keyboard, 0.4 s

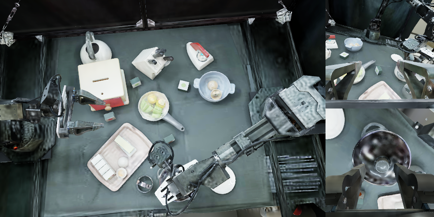R 49 805 -21, 1 100 0, -80 1 -61, 47. L -184 673 174, 98 19 0, 5 -27 -96, 66. Camera 909, -1 96 27, 100 1 0

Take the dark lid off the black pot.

R> a1 f4 s1 e1 x1
